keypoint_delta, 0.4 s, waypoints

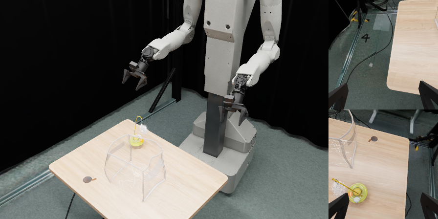R -189 941 1617, -50 60 -63, -84 -16 52, 89. L 323 969 1309, -31 64 -71, -84 17 52, 89. Base. Camera 1300, 0 56 83, 100 0 0

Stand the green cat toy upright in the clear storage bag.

R500501500 B520500510
